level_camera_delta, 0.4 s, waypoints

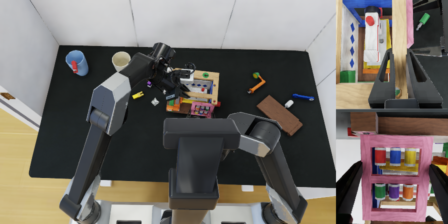R 123 897 374, 12 49 86, -99 -1 14, 83. L 64 804 412, 70 70 -9, -14 1 -99, 16. Camera 968, -1 92 39, 100 1 0

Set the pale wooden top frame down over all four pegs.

R500503500498499500459 L499511500500500500484
